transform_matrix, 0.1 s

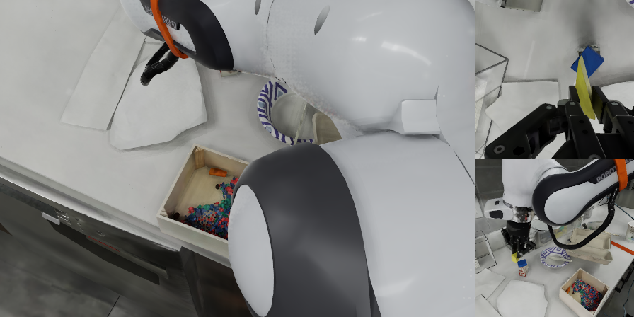R 692 293 139, 25 3 -97, -96 -9 -26, 20. Camera 91 133 799, 47 10 -88, 20 -98 0
matrix: 0.093 -0.962 0.255 0.692 -0.996 -0.089 0.031 0.293 -0.007 -0.256 -0.967 0.139; gripper: 0.020

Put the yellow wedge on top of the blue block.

matrix: 0.096 -0.964 0.248 0.694 -0.995 -0.094 0.022 0.297 0.002 -0.249 -0.968 0.136; gripper: 0.000
